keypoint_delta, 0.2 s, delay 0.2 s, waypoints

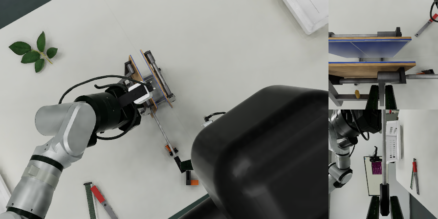R 51 1010 18, -99 0 -13, 0 100 0, 13. L -73 1027 175, 55 79 27, 45 0 -89, 8. Camera 1167, 0 99 16, 100 0 0

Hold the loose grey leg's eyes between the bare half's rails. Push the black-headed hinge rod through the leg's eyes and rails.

R497501506499511500499485501 L500500500497499506504499493
